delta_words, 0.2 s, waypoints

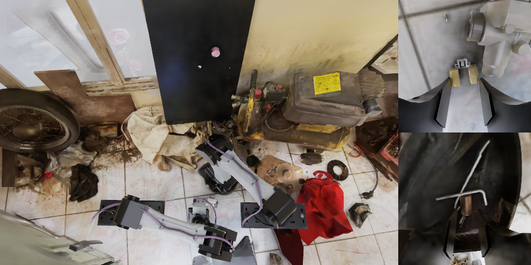R 151 1285 235, 28 87 41, 83 -1 -56, 32. L 18 1302 47, 12 82 55, 99 -9 -7, 45. Camera 1324, 1 93 36, 100 -1 0

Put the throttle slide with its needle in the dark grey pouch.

R left 4 up 2 away 4 tipaway 0 open 1 L close 45
